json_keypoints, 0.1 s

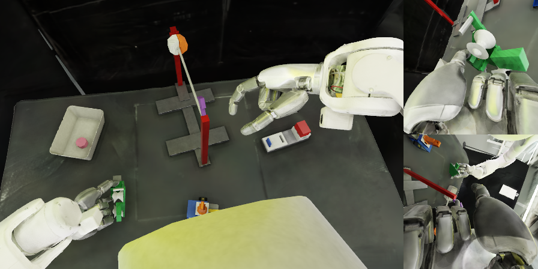R 390 -86 351, -39 70 -60, -88 -9 46, 52, tips -55 -65 201, -52 -127 200, -27 -77 97, -7 -79 92, 11 -86 82. L 370 234 82, 47 -78 -42, -35 27 -90, 45, tips -52 67 197, -53 124 198, -27 78 98, -6 80 93, 13 86 84. Camera 171 32 800, 41 -7 -91, -17 -99 0
{"right": {"points": [436.0, -169.7, 423.4, 421.5, -82.6, 334.5, 357.9, -89.3, 367.3], "thumb": [-55.4, -64.7, 201.0], "index": [-51.7, -126.9, 200.4], "middle": [-27.2, -76.9, 96.7], "ring": [-7.4, -79.1, 91.7], "little": [11.3, -86.3, 81.5]}, "left": {"points": [313.4, 327.6, 132.3, 358.6, 243.0, 53.2, 381.2, 225.3, 111.8], "thumb": [-52.2, 66.6, 197.2], "index": [-52.6, 123.9, 197.5], "middle": [-26.6, 77.9, 98.5], "ring": [-5.5, 79.6, 93.5], "little": [12.5, 85.5, 84.1]}}

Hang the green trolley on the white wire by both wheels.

{"right": {"points": [428.4, -156.8, 427.8, 415.9, -74.1, 334.0, 348.4, -83.9, 363.9], "thumb": [-55.4, -64.9, 201.0], "index": [-51.5, -126.5, 200.4], "ring": [-7.5, -79.2, 91.5]}, "left": {"points": [309.5, 320.8, 129.5, 364.6, 229.7, 73.1, 372.7, 225.7, 91.0], "ring": [-5.4, 79.5, 93.6]}}
